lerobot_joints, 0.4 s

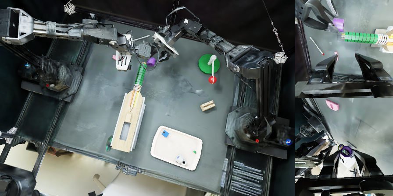R joints -40 39 -16 60 75 14, 182 45 121, -63 55 -56, -1 -72 -69, 35. L joints 22 -3 24 2 57 12, 140 137 142, 9 -18 -98, -99 -14 -6, 60. Camera -204 -40 936, 24 7 -97, 26 -97 0
{"right_j1.pos": -39.8, "right_j2.pos": 38.9, "right_j3.pos": -15.7, "right_j4.pos": 59.8, "right_j5.pos": 75.2, "right_j6.pos": 14.2, "right_grip.pos": 57, "left_j1.pos": 21.8, "left_j2.pos": -3.0, "left_j3.pos": 23.8, "left_j4.pos": 1.7, "left_j5.pos": 57.1, "left_j6.pos": 12.5, "left_grip.pos": 96}

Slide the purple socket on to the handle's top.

{"right_j1.pos": -39.6, "right_j2.pos": 38.9, "right_j3.pos": -14.8, "right_j4.pos": 59.8, "right_j5.pos": 75.2, "right_j6.pos": 14.2, "right_grip.pos": 0, "left_j1.pos": 21.8, "left_j2.pos": -3.0, "left_j3.pos": 23.8, "left_j4.pos": 1.7, "left_j5.pos": 57.1, "left_j6.pos": 12.5, "left_grip.pos": 97}
